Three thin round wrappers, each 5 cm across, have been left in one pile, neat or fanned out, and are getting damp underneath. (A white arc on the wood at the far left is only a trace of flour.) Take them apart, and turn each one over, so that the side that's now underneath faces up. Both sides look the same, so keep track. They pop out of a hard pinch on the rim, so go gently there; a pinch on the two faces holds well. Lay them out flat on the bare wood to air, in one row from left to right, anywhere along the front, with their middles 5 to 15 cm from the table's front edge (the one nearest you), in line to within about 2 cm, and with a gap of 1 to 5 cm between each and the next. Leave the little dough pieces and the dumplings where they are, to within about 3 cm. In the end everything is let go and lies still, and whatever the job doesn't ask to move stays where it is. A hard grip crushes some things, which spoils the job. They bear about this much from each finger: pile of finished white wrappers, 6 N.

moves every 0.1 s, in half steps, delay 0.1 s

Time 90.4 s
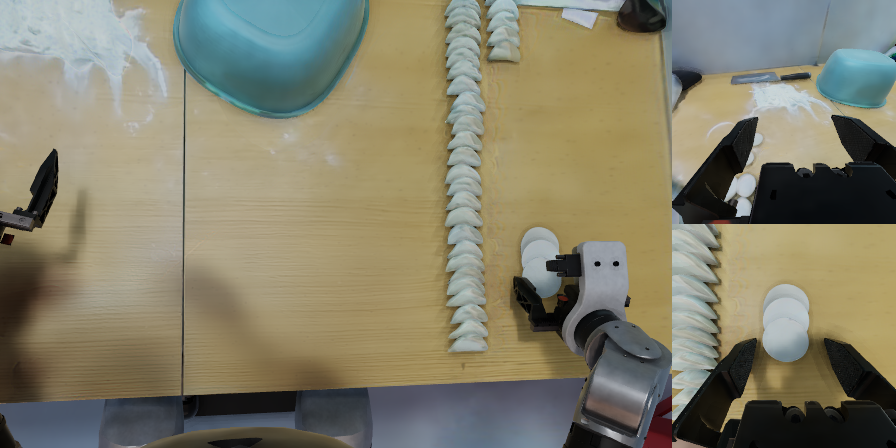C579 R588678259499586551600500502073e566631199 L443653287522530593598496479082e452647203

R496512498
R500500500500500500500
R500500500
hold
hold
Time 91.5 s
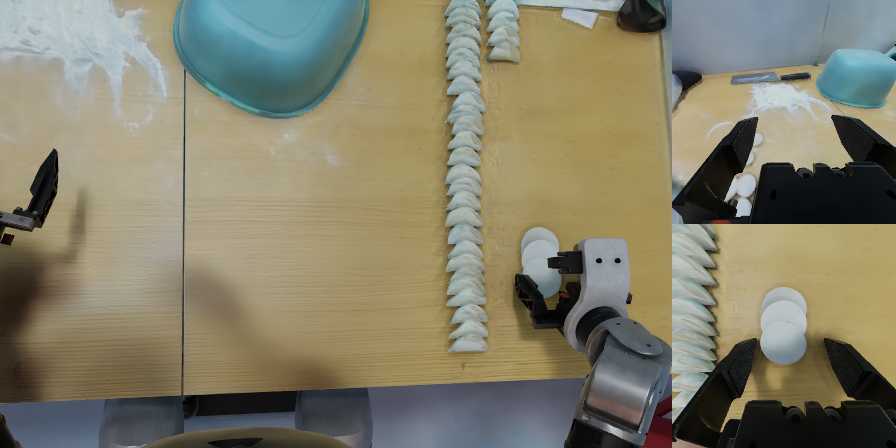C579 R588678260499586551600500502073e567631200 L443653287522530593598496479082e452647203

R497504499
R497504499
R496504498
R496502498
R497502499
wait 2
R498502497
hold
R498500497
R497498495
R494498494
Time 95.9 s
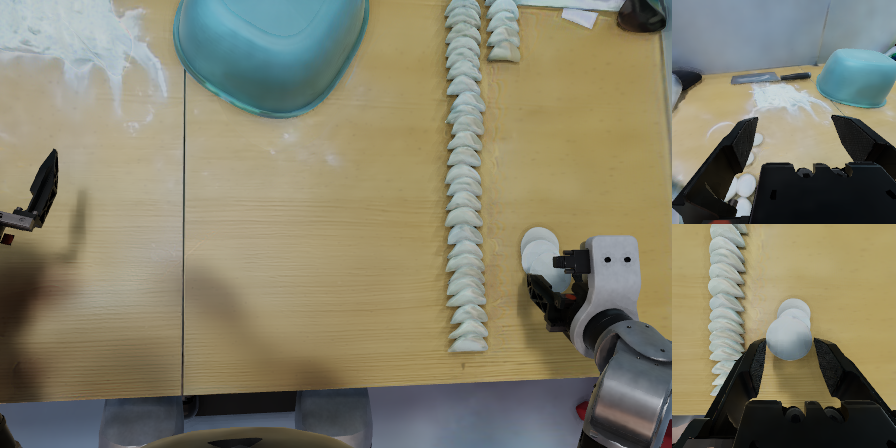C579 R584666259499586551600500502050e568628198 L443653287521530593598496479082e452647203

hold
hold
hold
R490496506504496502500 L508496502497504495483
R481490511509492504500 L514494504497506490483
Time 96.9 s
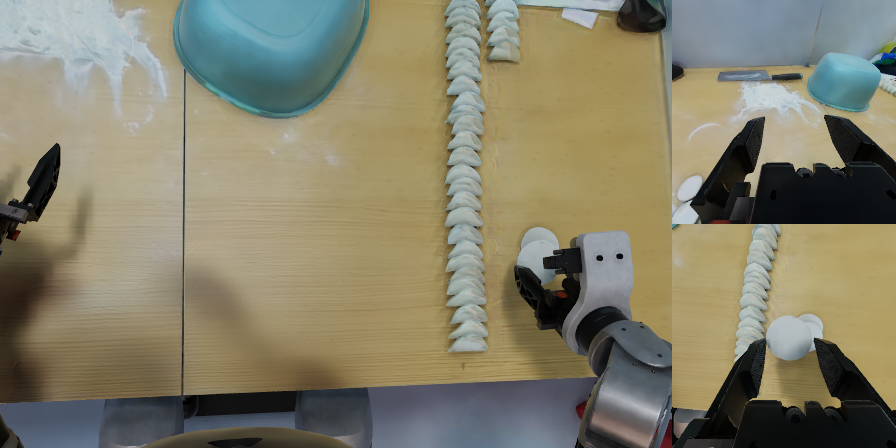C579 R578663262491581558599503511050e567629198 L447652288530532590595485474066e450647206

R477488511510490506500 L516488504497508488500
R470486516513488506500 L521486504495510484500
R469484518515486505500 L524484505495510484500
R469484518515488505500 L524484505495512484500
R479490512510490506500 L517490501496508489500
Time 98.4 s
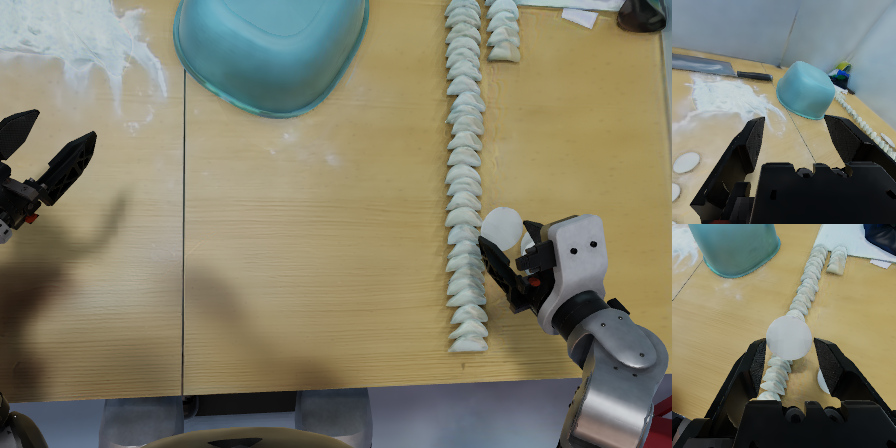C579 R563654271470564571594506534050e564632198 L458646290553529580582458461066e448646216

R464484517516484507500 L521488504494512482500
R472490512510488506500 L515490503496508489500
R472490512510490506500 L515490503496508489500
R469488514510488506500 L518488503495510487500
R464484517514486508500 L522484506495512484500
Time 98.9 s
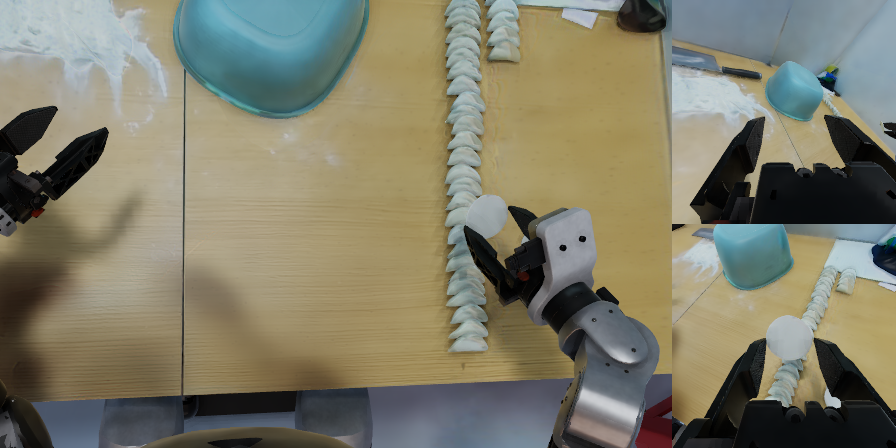C579 R558651273463557573591506541050e564633199 L461644291560527575575449458066e447645220

R462484518514484508500 L524486505494512482500
R462486518514484508500 L523486503494510482500
R472492512509488507500 L517490501496508489500
R472492512509490507500 L517488501496508489500
R469488514511488507500 L521486504496510486500
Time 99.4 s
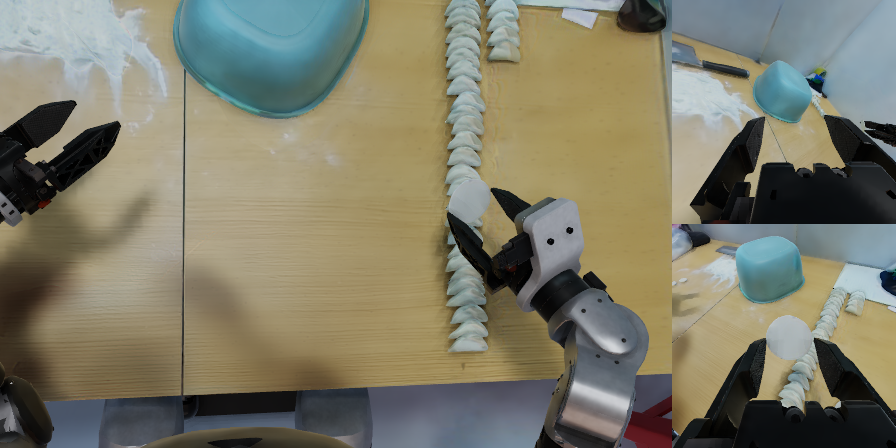C579 R553648276455550574587505549050e563635200 L465643292566525571568441457066e448644224

R464484517514486508500 L524484505495512484500
R463484515514484508500 L525484504494512482500
R463484515514484508500 L525484504494512482500
R471490510509488507500 L520488502496510486500
R471490510509490507500 L520488502496510486500e491494508
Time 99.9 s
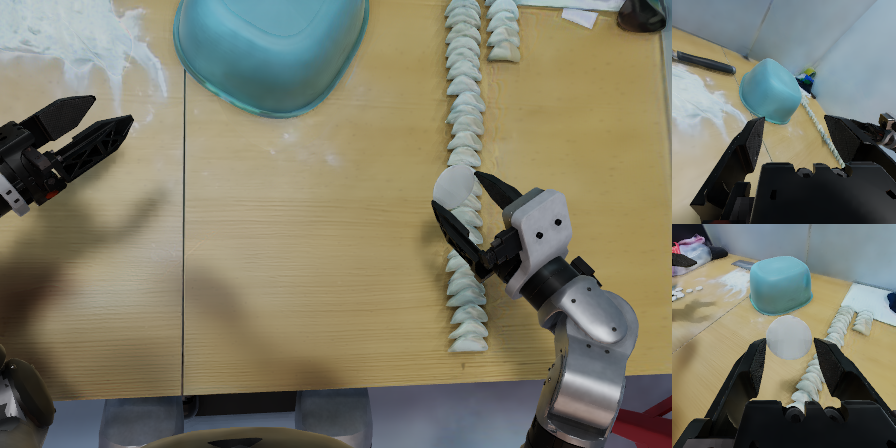C579 R548645279448542574583503556050e562636202 L468641293572521566560433455066e448643227

R468488512511488507500 L523484503496510486500e492492510
R462484518514484508500 L525480504497512483500
R462484518514484508500 L528480504496512481500
R463486515513484506500 L525482504494512482500
R471492510510490506500 L520486502497510488500
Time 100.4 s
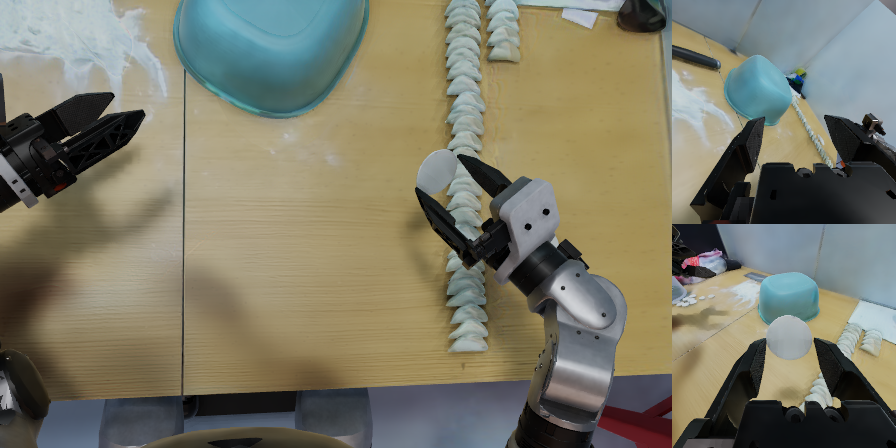C579 R542642282440533573577501563050e561638205 L472639294578516560549426455066e447642229

R471490510510490506500 L520486502497510488500
R469488514510488506500 L523482503498512485500
R465484516513484506500 L525478504497512483500
R464486517513484506500 L527480503496514481500e494490513
R463486515515484505500 L527480503494514482500e491490512
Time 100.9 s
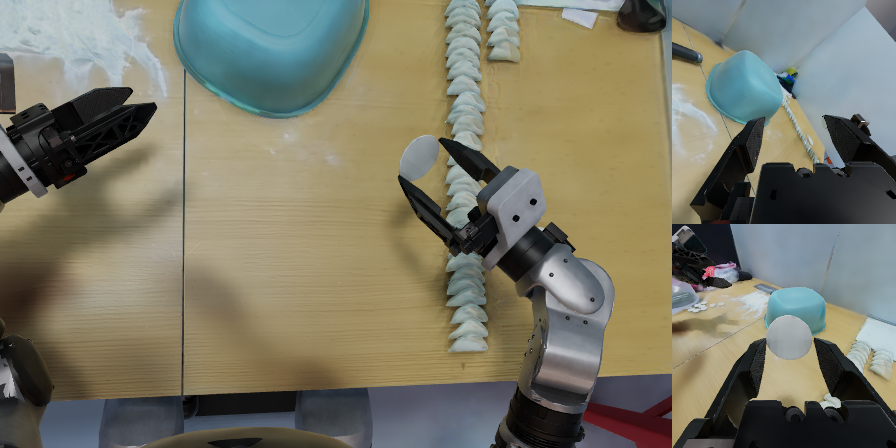C579 R537639285433525570572498569050e560639208 L476637295583511555540420455066e448641232

R471490510509490504500 L520482502496510486500
R471490510509490504500 L520480502498510485500
R469488511510488506500 L521480504498510485500
R463484515515484505500 L525478504497512483500
R463484515515484505500 L525478504497512483500
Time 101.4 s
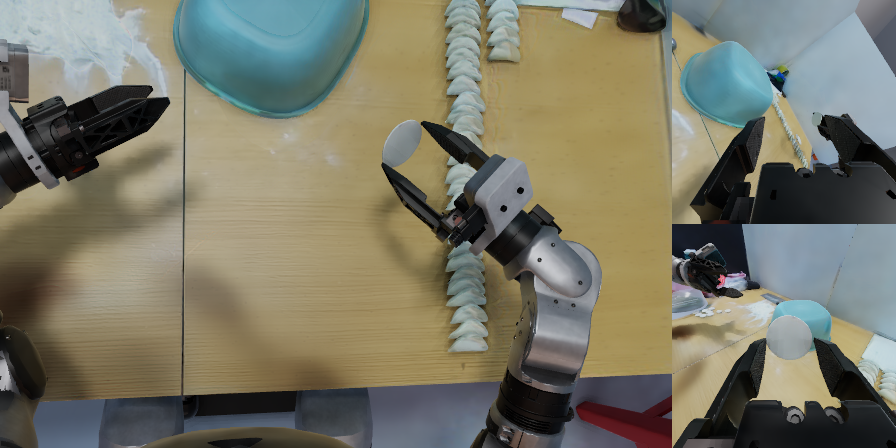C579 R532636287428517567567495574050e558640212 L479635296587505550530415457066e447640234

R463484515515484505500 L526478501496514481500e494490513
R471490510509488504500 L520482502498510485500e490490506
R470490508509488504500 L520480502498510485500
R467486510512486505500 L521476504498510485500
R460482514516484507500 L522476506497510483500
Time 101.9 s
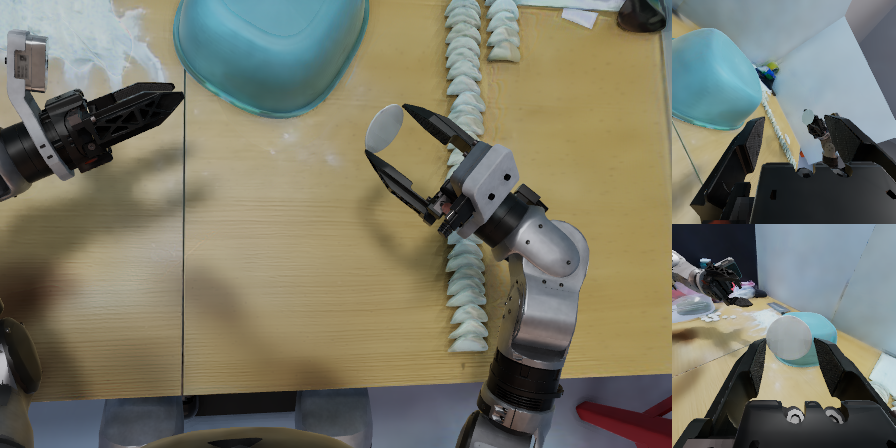C579 R527633290422510562562490578050e557641216 L483634296590499544519411459066e447638236

R460482514516484507500 L524476505496512481500
R460484514513484506500 L524476502496512481500
R468488509509488504500 L517480501499510487500
R468488509509488504500 L519478500499510487500e493490509
R466486509512486505500 L520476502498510485500e493488511
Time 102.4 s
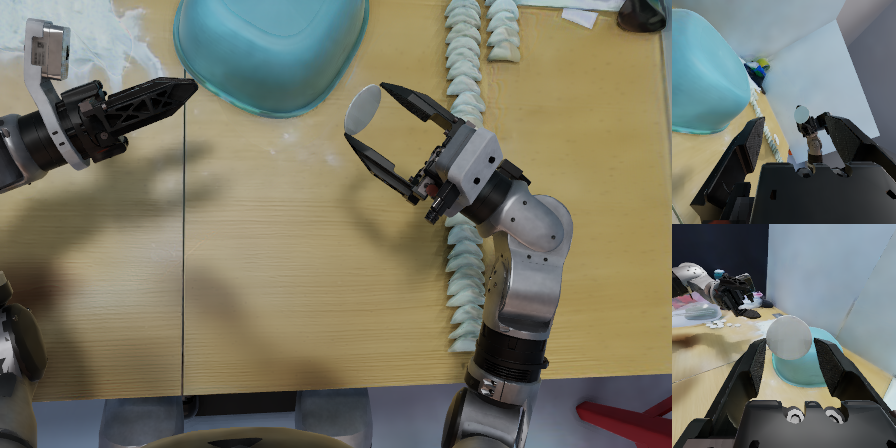C579 R522631292418503557556486582050e555641222 L487632297592493539509408461066e448637239

R459482513515484505500 L522472506498510480500
R459482513515484505500 L525472506498510480500
R459482513515482505500 L522474506496510481500
R467488508511486503500 L515478503498508485500
R467488508511486503500 L514478504498508485500
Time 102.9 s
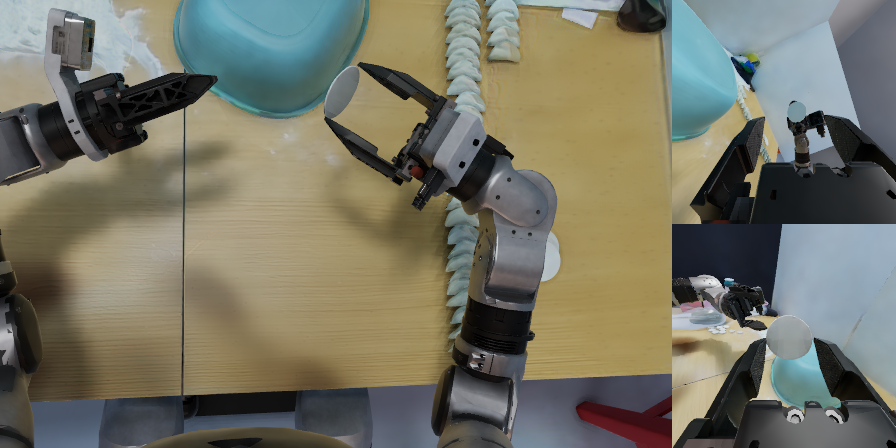C579 R517628295414495550550481585050e552641227 L491630298593486534499406465066e448635241

R465484507514486504500 L516476504498510485500
R459480510515484505500 L520474507498510485500
R461484509514486504500 L519478505498510485500
R463484508511486503500 L516482504497508488500
R466486506511486503500 L515482505497506488500
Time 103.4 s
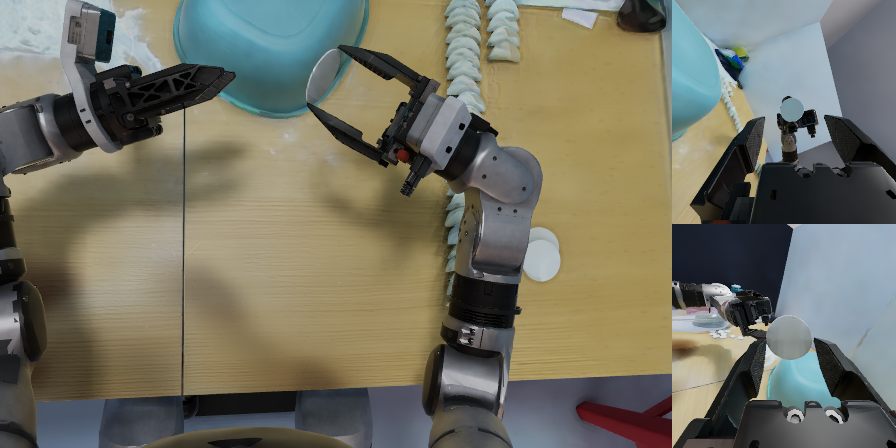C579 R512625298410489543544475586050e550640232 L494628298593477529487406469066e449633244

R470486504509488504500 L514484504498506489500
R470488504509488504500 L512482505499506491500e497486511
R470486504510488501500 L511482503500506493500e495486512
R470486504510488501500 L509478504500506488500
R470486501510490501500 L509478504500504488500
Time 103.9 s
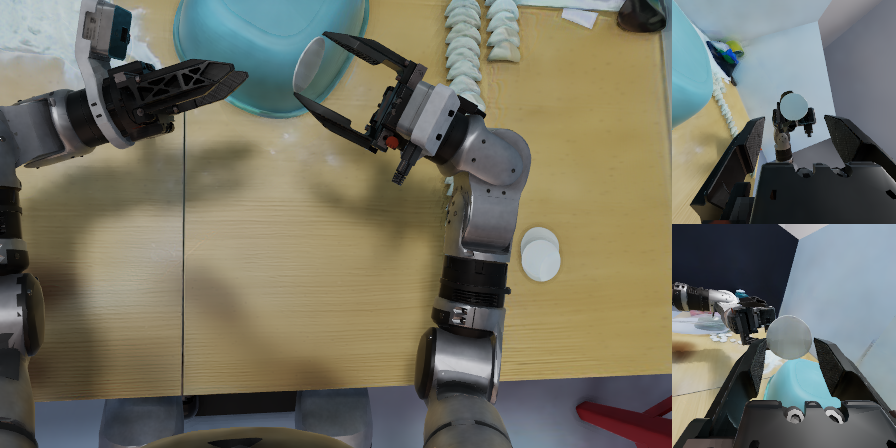C579 R509624299409485538540472587050e548639236 L496628298593474527482406472066e450631246

R470486501508490502500 L508478505501504490500
R472486500508490502500 L509478504501504490500
R473488502507490500500 L509478504502504492500
R473488502507490500500 L509482504502504492500
R472486500507490500500 L506482503502504492500
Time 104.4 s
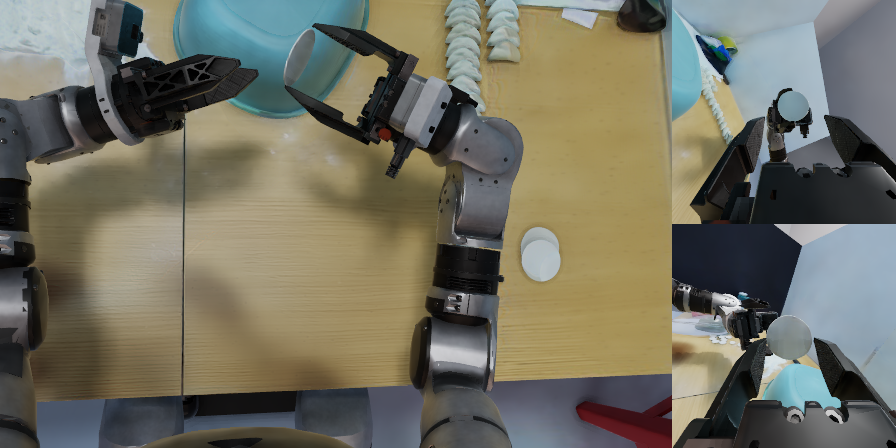C579 R507623300408483535539470587050e546638238 L498626299592470525477406473066e451630248

R472486500508490502500 L508484505500504493500
R472486500510490501500 L509484504500504493500
R472486500510490501500 L509482504500504493500
R472486500509490499500 L509482504501504495500
R472486500507490500500e499488517 L508482505501504495500
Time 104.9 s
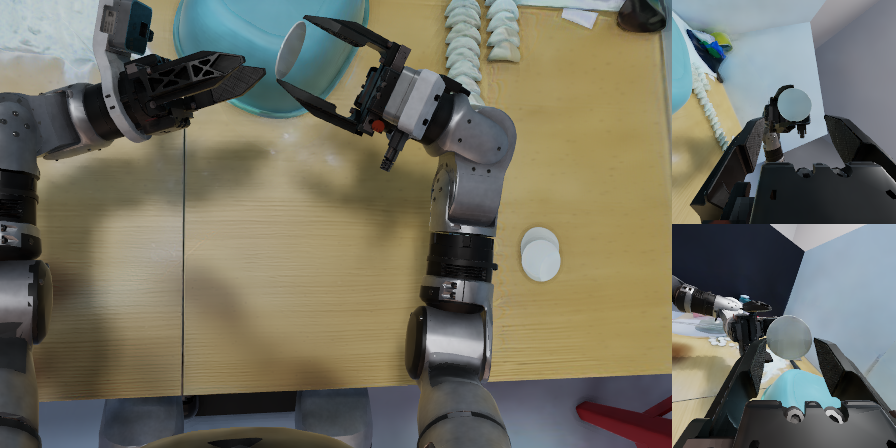C579 R505622301407481532537468587050e545637240 L499625299591467523472407476066e452629249

R474486499507490500500e500488516 L506484503501502495500
R477486497506492503500 L505486501
R480484498506492503500 L504484502
R482484497505494501500 L502484503
R482486497505494501500 L501484502
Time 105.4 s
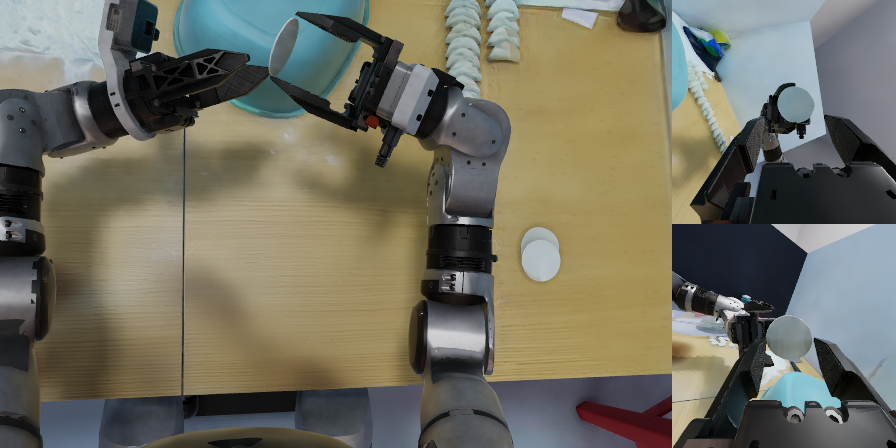C579 R504622301407481530535466588050e545636242 L500625299591466523471407476066e453628250

R484486496505494501500 L501486502
R487488498 L501488502
R492494498 L501492502
R495498499 L500496500
hold
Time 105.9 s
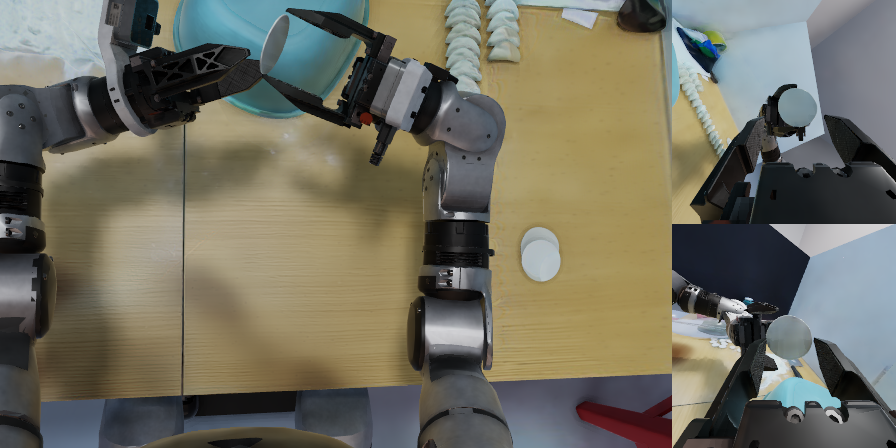C579 R502621301406480527533465588050e545635243 L500623300591464522470408475066e453627250

hold
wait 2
L508496502
L516492504
L522486506
L522482506
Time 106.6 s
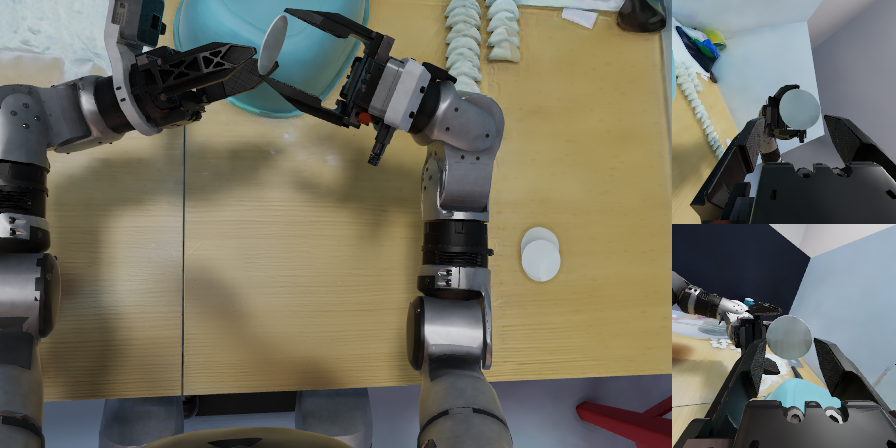C579 R502620301406479527533465588050e545635243 L502623300591465523470408476066e454627251

L514486504
L508492502
L503496501502502499480
L503496501502502499480
L501500502501500502488
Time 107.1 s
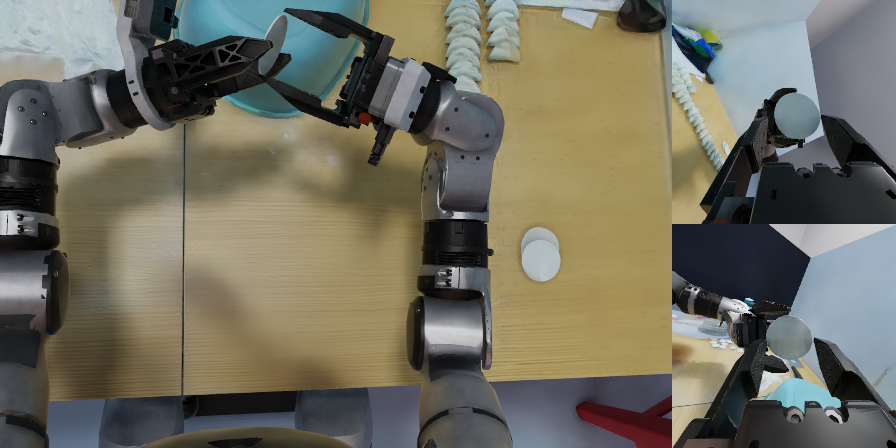C579 R502620301406479527533464587050e545635243 L504621301590463522468408475049e455627251

hold
hold
hold
hold
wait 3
R502500499500500500516
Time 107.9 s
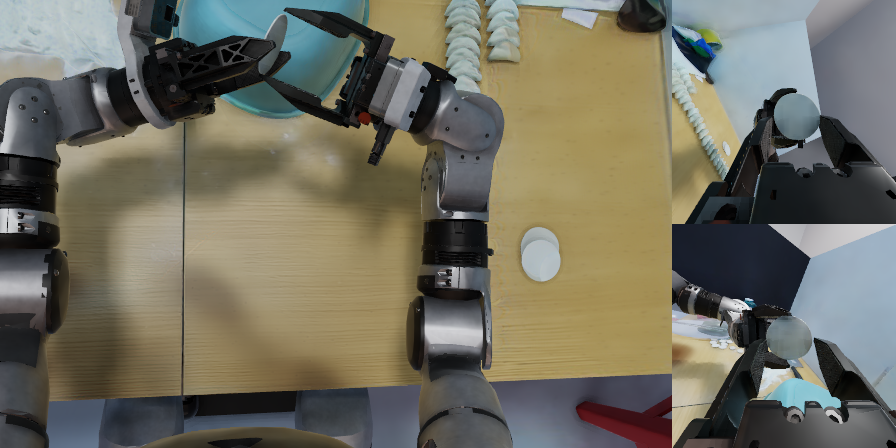C579 R502620301406479527533465588050e545635243 L504621301591464522469408475049e455627251

R502500499500500500516
R500498500500500500510
hold
hold
hold
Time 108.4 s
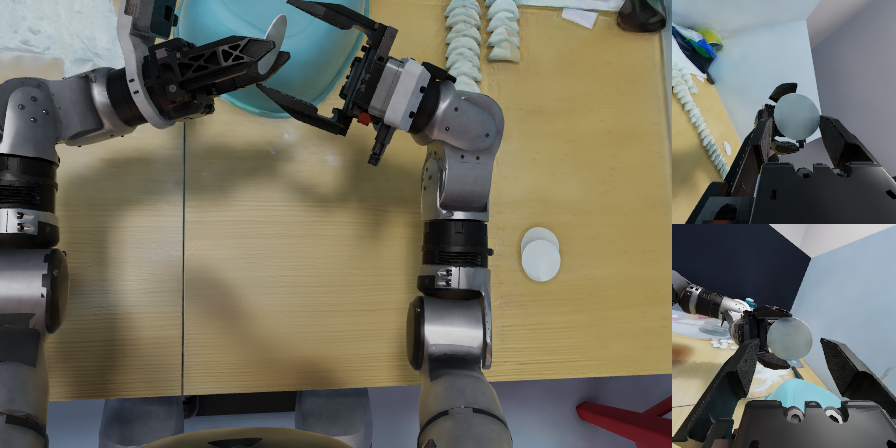C579 R502620301406479526532465588065e545635242 L504621301591464522470408475049e455627251

hold
R511498496 L496500500
R523496491 L490502503
R524496490 L490502503
R526502489495506499500 L491510496503502505500
R526510489490510499500 L488514488506502510500
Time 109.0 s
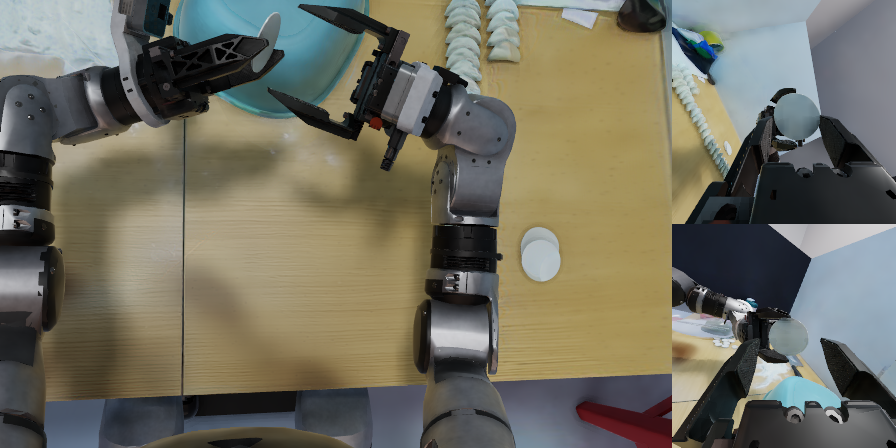C579 R505620299406480527532465588065e547636240 L502621301591464522470408475049e454626251

R531514489488512495500 L485518483509502515500
R529512490489512497500 L486520480512504516500
R532514491488514495500 L488520479512504516500
R522508494492510498500 L494514485509504511500
R522508494492510498500 L491514485508504509500
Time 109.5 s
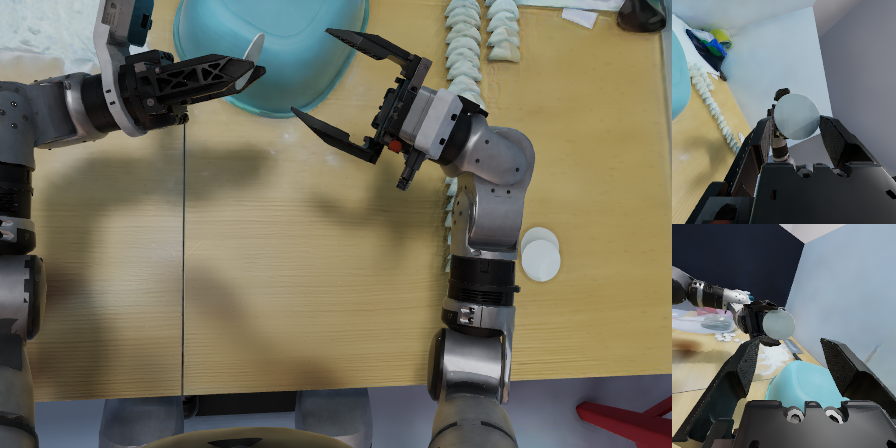C579 R510624297408487536539471588065e551638234 L499625298595473518480407468049e451627250

R526510494489512497500 L488516484509502511500
R532516491488514495500 L484520481511502514500
R533514490488514495500 L486520480512502516500
R533514490488514495500 L486520480512504516500
R525508495492510498500 L492512486508502509500
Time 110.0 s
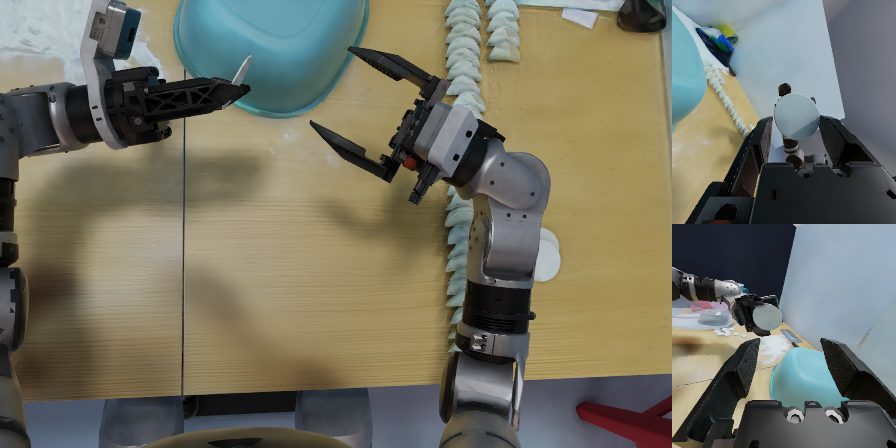C579 R516627295411493544545477587065e554639228 L496629294597482514488408462048e447629247

R525508495492510498500 L490514487508502509500
R528512493489512497500 L487516487509502511500
R535516489486516496500 L483520482510502517500
R535516489486516496500 L484520481512502516500
R535514489488516495500 L484520481512502516500
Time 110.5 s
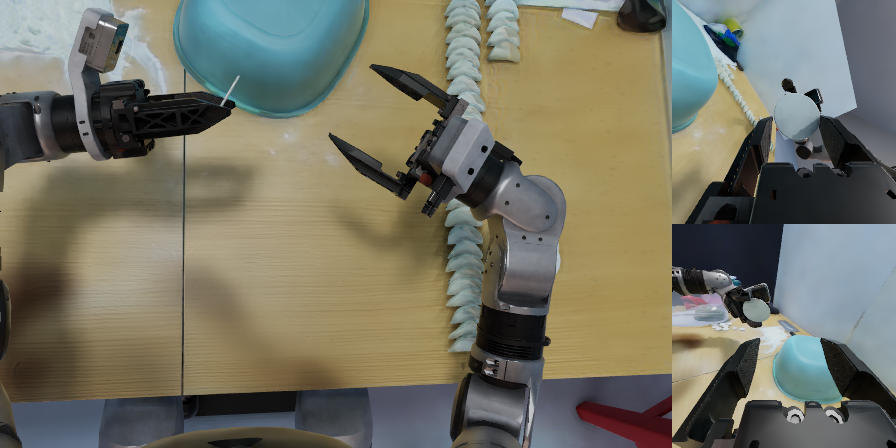C579 R520630293414499552551483584065e557640223 L494632291599490511496410456048e444629245

R536514490488514495500 L484522481512502516500
R536514490487514494500 L483520480512502516500
R538516489485516495500 L483520480511504514500
R537516488485516495500 L484520481511504514500
R537516488486516496500 L483520482511502514500
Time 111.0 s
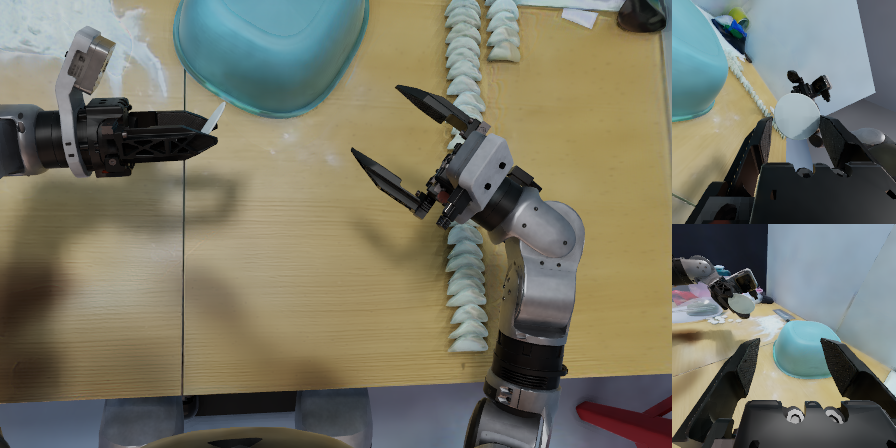C579 R526633290420508559558489581065e559639218 L491636286600501508505414449048e440630241

R538514489488516495500 L483522482512502516500
R538516489487516494500 L481520483512502516500
R540516488487516494500 L481520483512502516500
R540516488485516495500 L480522482512502516500
R540514488485516495500 L483520482512500516500
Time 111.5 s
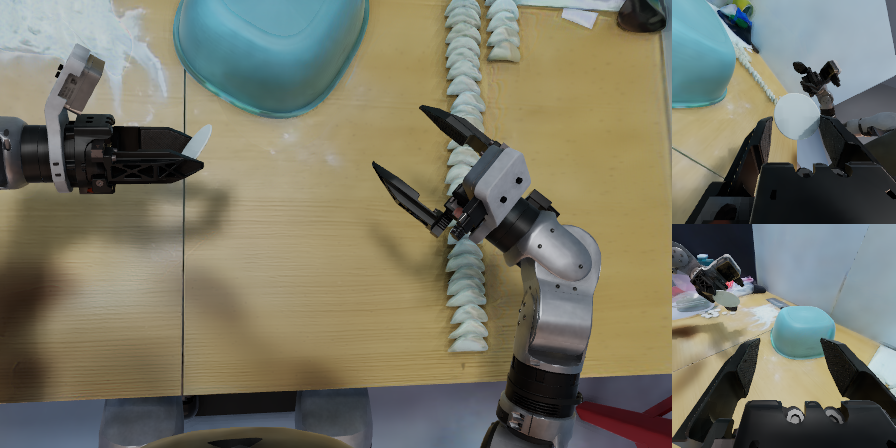C579 R533637288426517565565495576065e562638212 L487641282599513506514420442048e436630238

R539514487485516495500 L483520482514500515500
R540516486487516494500 L481520483514500515500
R540516486487516494500 L478520487514500515500
R541516487487516494500 L478520487512502516500
R540516488487516494500 L480520486512502516500
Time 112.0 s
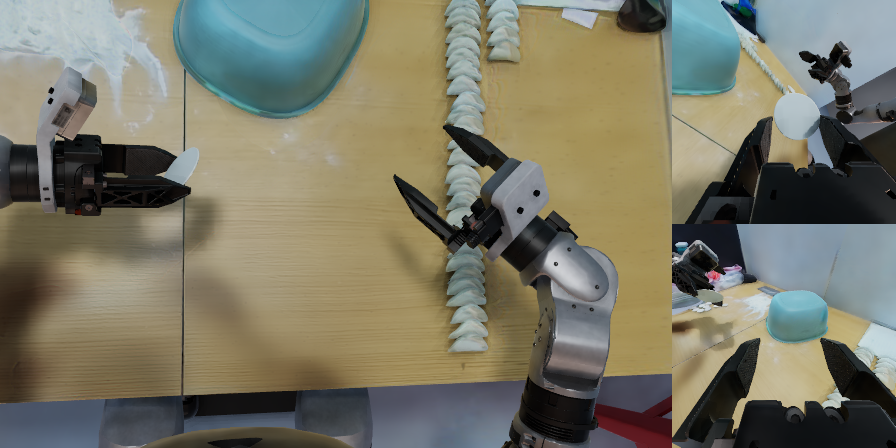C579 R539640285433526569571499570065e563636208 L484645278597523505521427435048e433630233

R541516487485518495500 L479520484512502516500
R540516486484518493500 L481520483512500516500
R542516485484518493500 L478522483513500518500
R542516485486516492500 L479522484515500517500
R542516485487516494500 L477518488514500515500
